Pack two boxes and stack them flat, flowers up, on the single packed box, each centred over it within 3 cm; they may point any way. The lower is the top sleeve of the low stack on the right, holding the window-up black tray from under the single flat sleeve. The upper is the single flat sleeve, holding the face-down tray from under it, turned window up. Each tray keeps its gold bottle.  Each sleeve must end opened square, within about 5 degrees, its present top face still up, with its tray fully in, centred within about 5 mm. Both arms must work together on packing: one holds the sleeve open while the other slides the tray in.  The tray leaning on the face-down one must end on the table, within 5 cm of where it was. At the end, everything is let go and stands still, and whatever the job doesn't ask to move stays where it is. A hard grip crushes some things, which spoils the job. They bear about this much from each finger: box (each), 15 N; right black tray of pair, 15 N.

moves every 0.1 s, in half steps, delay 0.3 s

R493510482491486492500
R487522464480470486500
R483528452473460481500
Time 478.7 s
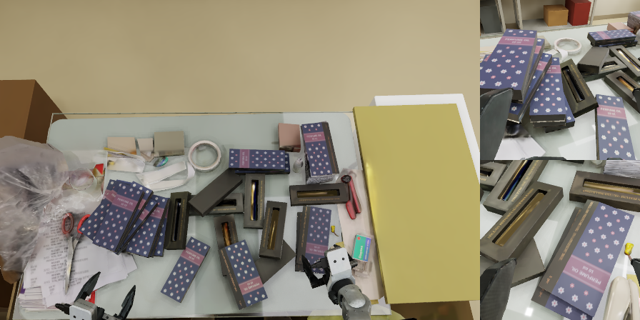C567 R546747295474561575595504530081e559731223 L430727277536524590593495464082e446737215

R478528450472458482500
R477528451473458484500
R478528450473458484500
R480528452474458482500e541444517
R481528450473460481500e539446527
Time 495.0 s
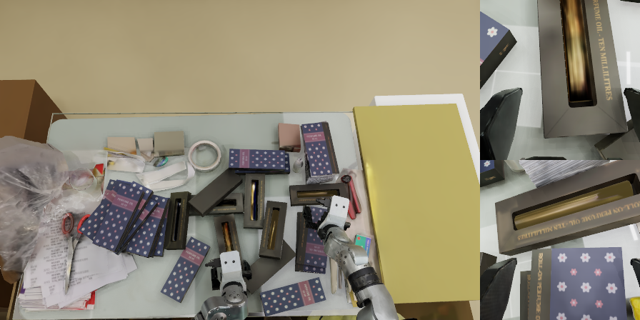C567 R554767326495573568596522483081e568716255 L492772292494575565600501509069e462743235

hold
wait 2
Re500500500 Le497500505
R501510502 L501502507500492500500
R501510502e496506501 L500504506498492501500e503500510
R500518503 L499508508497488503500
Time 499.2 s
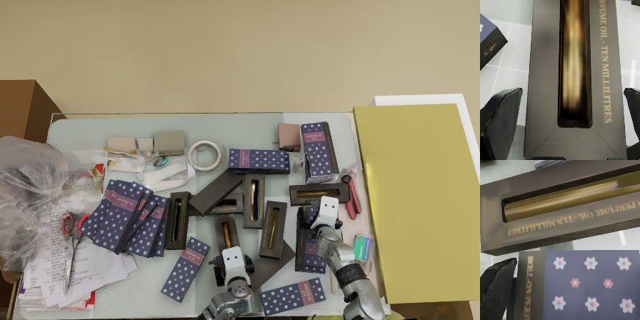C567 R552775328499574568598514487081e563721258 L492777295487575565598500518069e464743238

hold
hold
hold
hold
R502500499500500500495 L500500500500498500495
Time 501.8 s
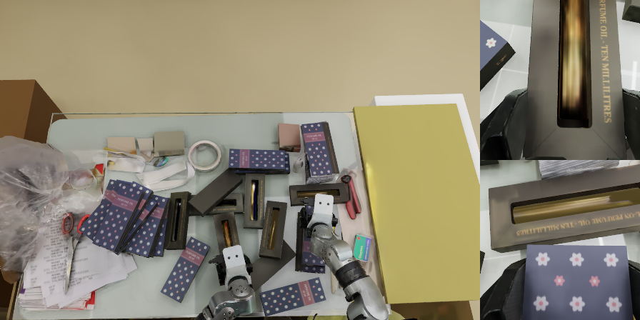C567 R551770327508575566599500487061e564719259 L492771295487574566598502518056e465743238

R500496503
hold
hold
hold
hold
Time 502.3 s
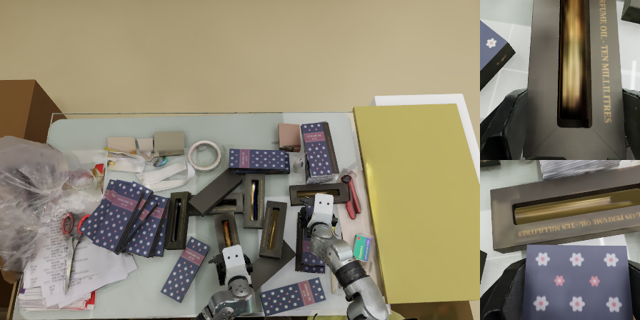C567 R551769327508575566599500487061e564718259 L493771295487575565598501518056e464743238

R483488486500478500505 L489490496500518500505
R464476473499456498500 L478478490500536500500
R449472462499440498500 L474472488500548500500
R440480454496436498500 L480472483499552496500e441492492
R443486454496436498500 L477476483497552497500e439488494
R444488453496436498500 L474476482499550498500
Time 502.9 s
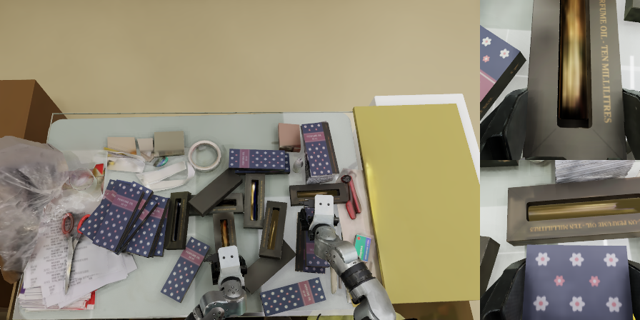C567 R549765325498574567600501501061e567716257 L489769295494574567600502506056e459743239

R447494453496436498500 L471478485499550498500
R448492455499436498500 L474480485499550496500
R450496456499438498500 L473482486499550496500
R452498456499438498500 L473484486500550497500
R452502456499438498500 L471484488500548497500
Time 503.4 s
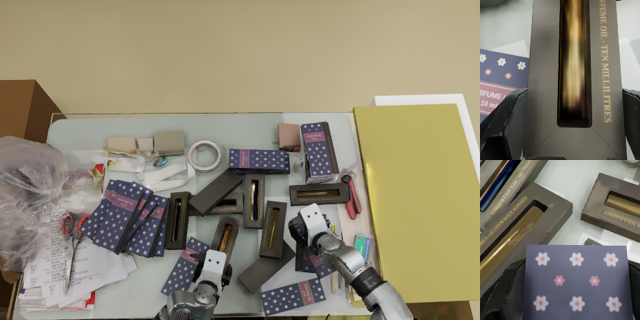C567 R537761316468575558588501547061e572708255 L483764291521575563594502467056e443738238

R455504457497438497500 L466486494502546499500
R457506455497438497500 L468486496503546497500
R458506454497438497500e492508509 L466488497504546499500
R458508454499438498500e489514512 L462490498506546500500
R459506458500438497500 L462490498507546499500
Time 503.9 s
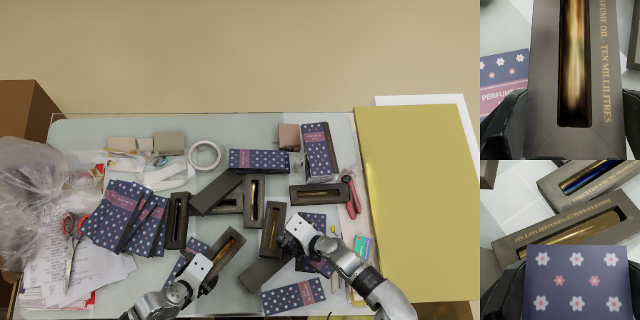C567 R526759307445575536557502582061e572706256 L477762286545576546574498432056e426725238

R462502461502440496500 L461492497506548500500
R461508457499442496500 L461490497506548500500
R462510459497450497500 L459492498504548502500
R460510463497454497500 L456492498505548503500
R460508468497464497500 L464496501505530503500
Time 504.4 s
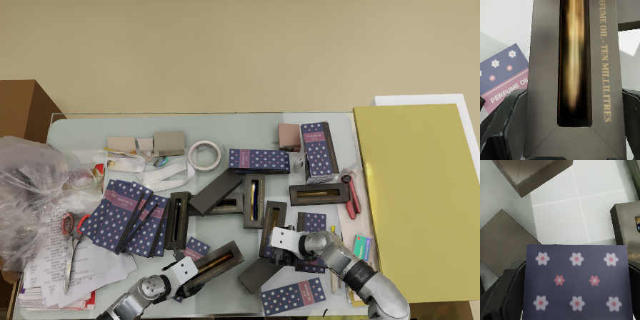C567 R516759298435575507513501599061e570707260 L471760282561575527544496410056e419712236

R458506473497470497500 L473498505504512505500
R456508477497480497500 L482498507504502505500
R456508479497488497500 L484498509502500506500
R473508486499494498500 L483498511504498505500
R489506493 L483498511504498505500
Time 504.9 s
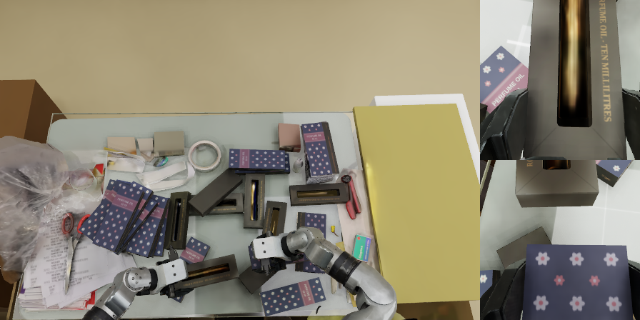C567 R505759292436576487482502598061e565709265 L467759281567573512520497402056e418708237

R500504497 L488496510
R499504496 L492496506
R499504496 L495498504
hold
hold
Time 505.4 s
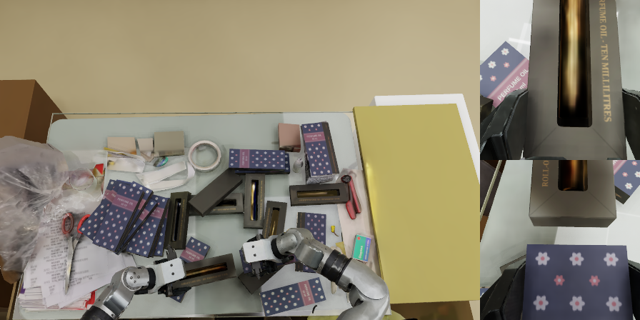C567 R501759290437576484478503598061e562710268 L465759282566574512520498402056e418708237

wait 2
L506500500
L513500500501498502500
L517500499
L519500494
L513502497
L509502495
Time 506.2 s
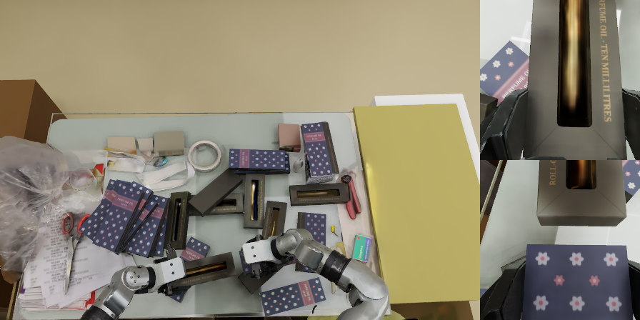C567 R501760289437576483478503597061e562710268 L465759282565575514521499402056e418708237

L507502496
L505502496
L505502496
L505502496
L505502496
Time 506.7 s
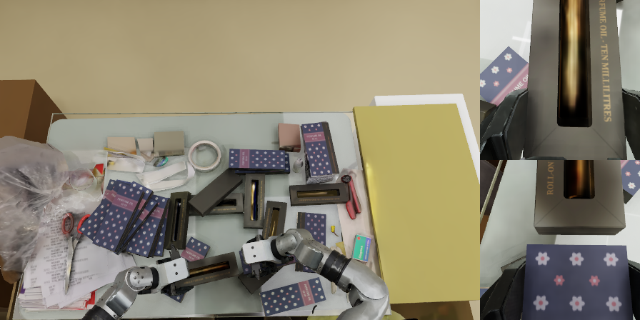C567 R501760289437576483478503597061e562710268 L467759282565575514521500402056e418708238

hold
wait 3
L506500500
L511500504
L515500503
L515500503
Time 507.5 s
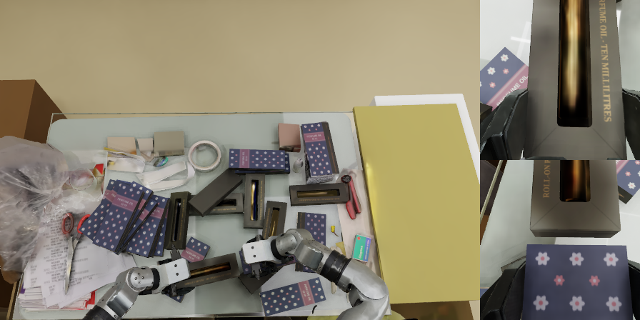C567 R501760289437576483478503597061e562710268 L467759282565575513521499402056e418709238

L515502503
L514500504
L508502501
hold
hold
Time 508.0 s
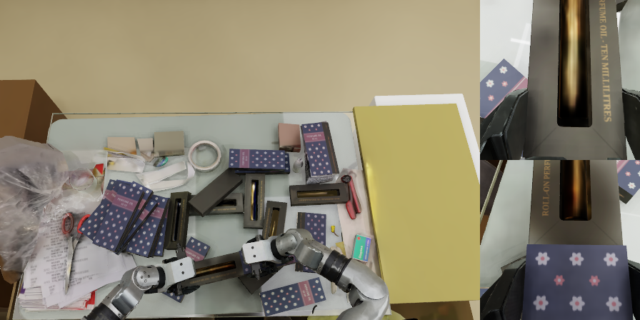C567 R501760289437576483478503597061e562710268 L471759282566574513521499402056e419710239

hold
hold
L514500504
L526500506
L535500507
R494496500 L538498504
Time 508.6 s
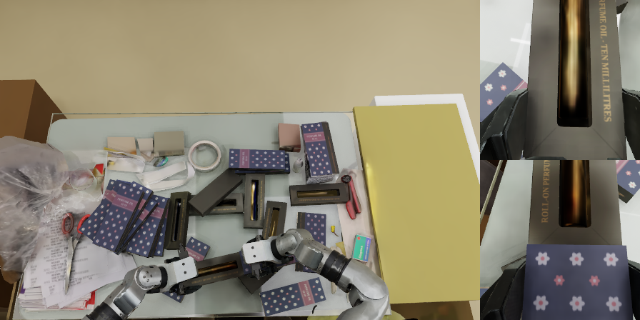C567 R501760289437576483478503597061e562710268 L472759283565574513521499402056e420711240

R489494496 L541496505
R488492495 L544492505
R484492493500496506500 L546492505502502493500
R484492493500496506500 L548490507502502493500
R482490491500494506500 L548488507503504492500
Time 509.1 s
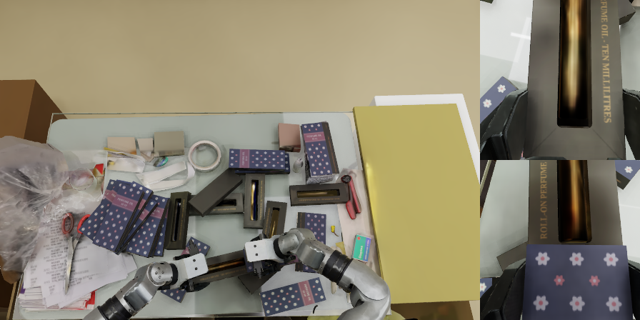C567 R504761291439578486481503598061e563710267 L477760284562577513523498403056e422715245

R482490491498494507500 L544488505503504495500
R485492492500496506500 L542488503503502495500
R486492493500496506500 L541490505
R489494493 L529492504500502494500
R490494495 L521490500500504494500
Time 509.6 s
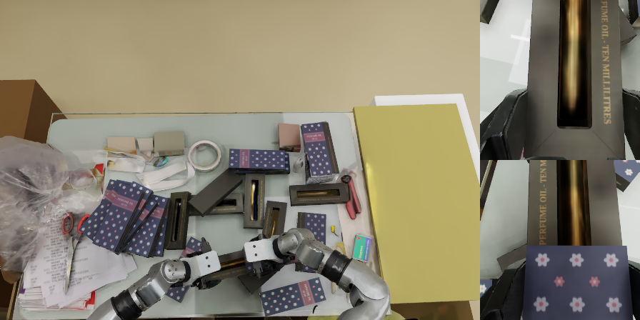C567 R503761290439578485480503598061e563710267 L484760286563577514523499403056e425719249

R490494495 L516490500502504493500
R493494495 L513490500502502493500
R495494497 L513492500502502493514
R496496498 L513492500500502494511
R504502505 L503496500499500498506
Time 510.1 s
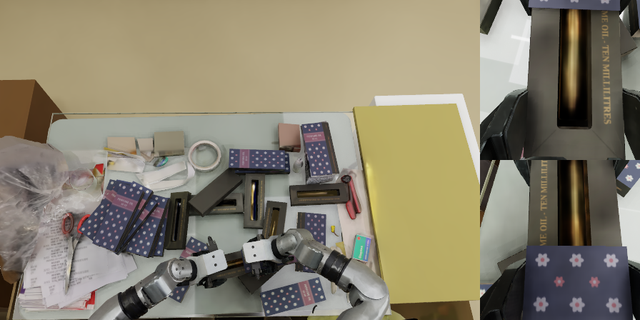C567 R502761290438577485479502598061e562710268 L487760286563577514523499403056e427721252

R511504509502504496500
R509504508502504496500
R508504506
R507504505 L472500495503500492500
R503502503 L448498489504500480500
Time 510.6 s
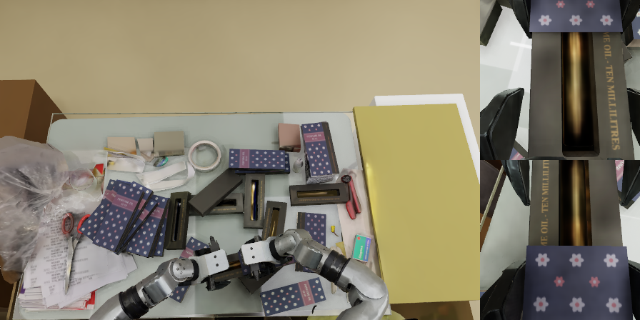C567 R500759289437575483477503597061e562710268 L489759286565575513521499402067e427721251

L437494491509502474500
L439484499514502470500e477482430
L436484499515502471500e487490438
L431486499514500473500
L451486505513502484500
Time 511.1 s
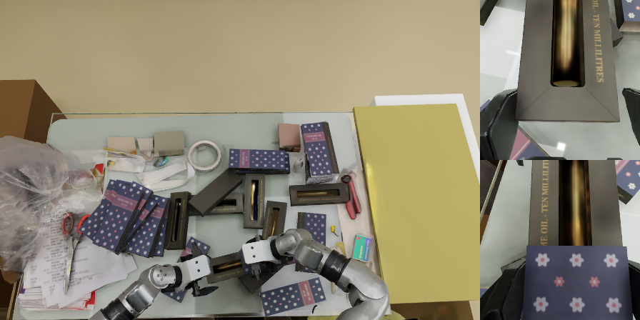C567 R501760289437576484478502597061e562710268 L480760283573567513522495403067e422717242

L475492505508502494500
L494494502503500497495
L497500500500500500495
L497500500500498500490
L497500500500500500490
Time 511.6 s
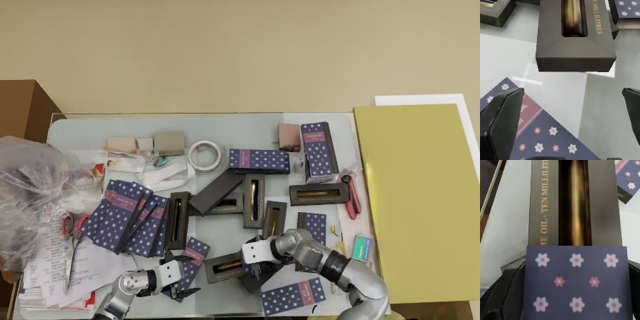C567 R501760289437576484478502597061e562710268 L471758282582555517521499402066e421716233

L497500500500500500492
hold
hold
hold
hold
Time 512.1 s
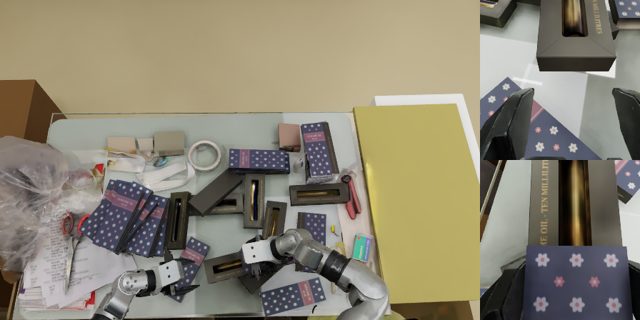C567 R501760289437576484478502597061e562710268 L471758282582555518521499402052e421716233

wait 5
L513500502
L526498506501498502500
L538498504
L538500502
L535500501
L533500501500502503500
L534500500
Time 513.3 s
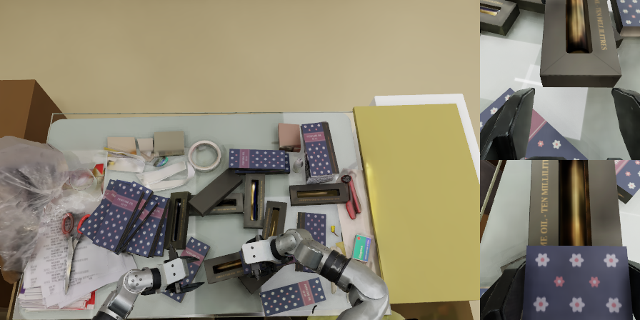C567 R501760289437576484478502597061e562710268 L474757284582555519522500403052e421717235

R496498498 L533502501
R496498498 L533502501
L531504500
L531506500
L530506501
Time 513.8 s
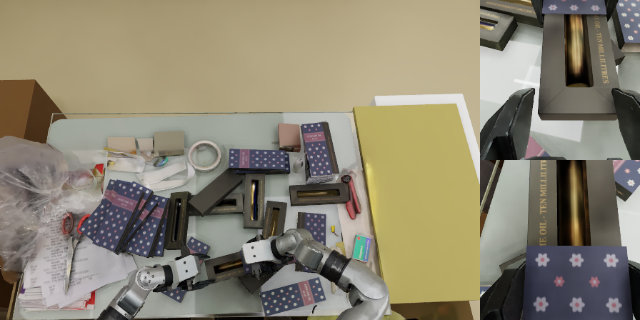C567 R501760290438577484478502597061e562710268 L481755285581555519522500403052e423719238

L531506502
L530506501
L530506501
L530506501
L530506501
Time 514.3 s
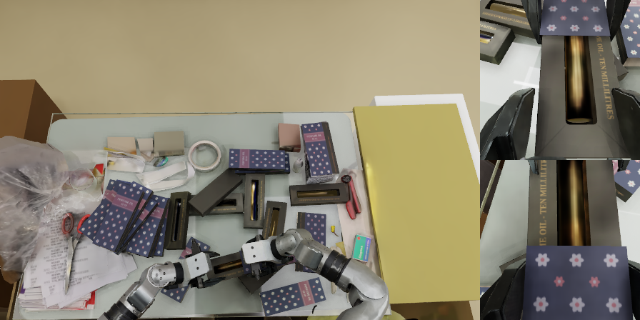C567 R501760289438577484478502597061e562710268 L487755287582555519522500402052e425722241

L530506501
L528506499
L528506499
L527506501
L527508501
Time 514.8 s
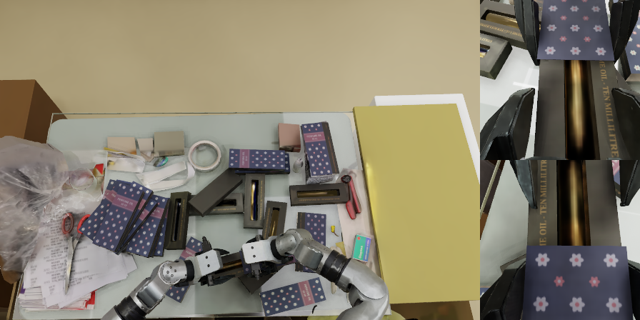C567 R501760289438577484478503598061e562710268 L493755288582555518522500402052e428725245

L527508501
L525508502
L523508502
R496496498 L527506501
R492494497 L523504499e521516506
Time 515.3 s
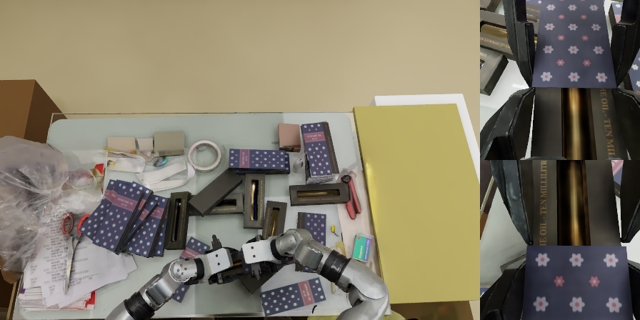C567 R501760289438577484478503598061e562710268 L499755289582555518522500402052e431727248

R489494496 L516504497e515514503
R485492495500496506500 L510502497
R483492496500496506500 L510500497
R485492495500496506500 L510500497
R486490496501496507500 L510498497
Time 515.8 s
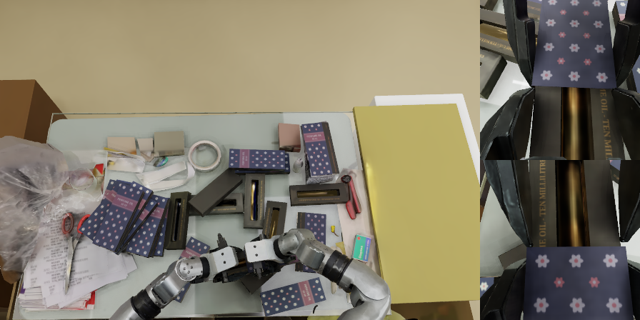C567 R504761290440579485481503598061e563710267 L501757290580557518522500403052e433729250

R486490496501496507500 L510498497
R485490495501496507500 L510498497
R483490496501496507500 L512498498
R483490496501496507500 L510498497
R485490495501496507500 L495492494505500496500
R485490495500496506500 L478486490506500492500
R486492496500496506500 L460484484508500491500
R497496500 L450486485508500494500
R507502505 L436494484
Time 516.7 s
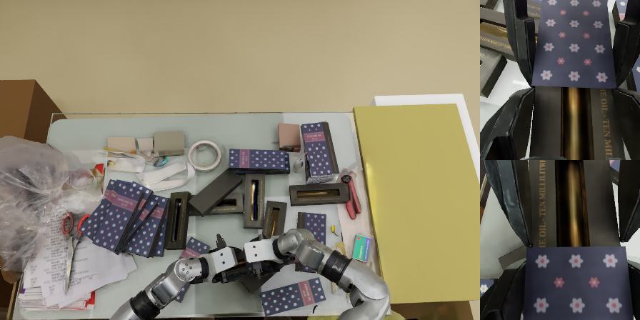C567 R502761290439578485480503598061e563710267 L500756289581556519523500403052e432729248

R510502505 L432494482
R508504503 L429494484
R507504502 L427494486505502496500
R504504502 L440498491505502496500
R503504500 L448504494505502496500
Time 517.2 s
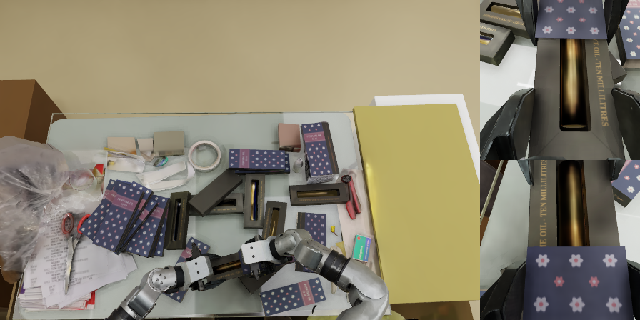C567 R500759289437576484478502597061e562710268 L485756285582554521524502403052e425723238

R503504500 L470518499e507512484
R503504500 L482530500e512524490
L493524501
L495514497
L500506497
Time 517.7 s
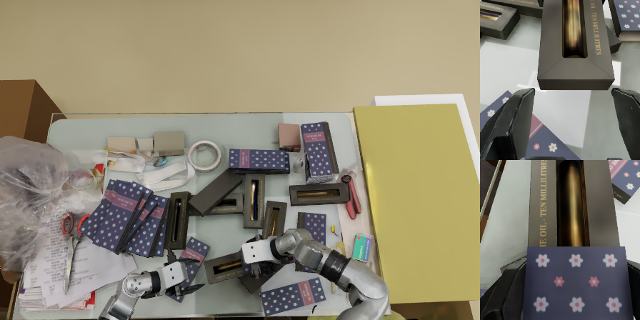C567 R501760289437576484478502598061e562710268 L474757283584551521524502403052e422719232

L502504496
L502504499
L503504497
L503502497
hold
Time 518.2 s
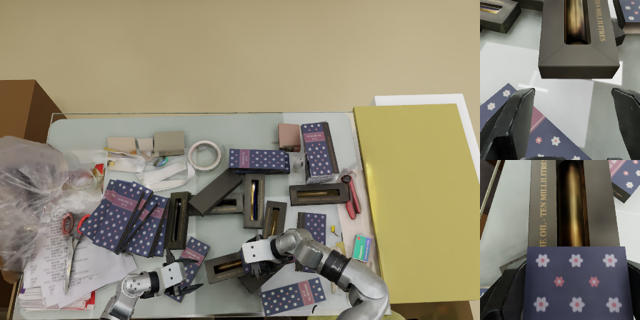C567 R501760290437576484478503598061e562710268 L473759283583551522524503403052e423721231

hold
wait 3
L506504498
L510506499499500496500
L514506498
L513504502500500494500
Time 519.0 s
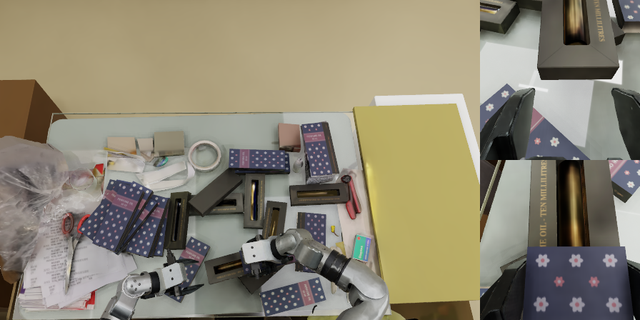C567 R501760289437576484478503598061e562710268 L473760283583551521523503403052e424722231

L515502503
L518500506
L522500507
L526498506
R496498498 L531494505
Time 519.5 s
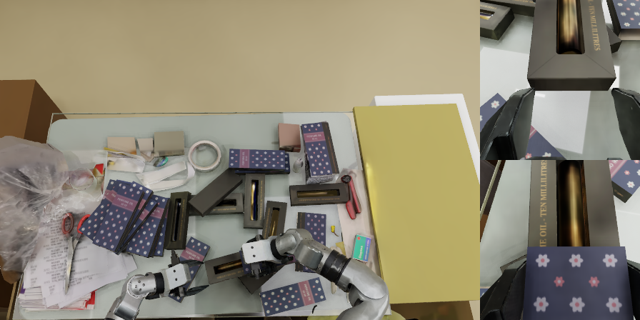C567 R501760289438576484478503598061e562710268 L476761283585549520523501403052e425724232

R495496497 L534492506
R493496495 L536488506
R490494495 L539486506503504495500
R490496495 L539484506503506495500
R490496495 L541484505503506495500
